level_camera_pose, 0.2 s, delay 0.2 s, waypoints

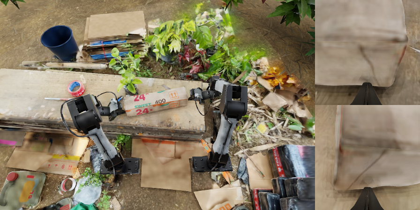R 196 917 524, -82 57 5, -10 -24 97, 0. L -219 918 437, 81 55 22, 25 1 -97, 0. Camera 951, -1 88 47, 100 1 0
R549729381418557505490476597000 L445730359581555522525501403000

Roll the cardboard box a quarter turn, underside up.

R544729376418557501486478596000 L449728357581555519523501403000
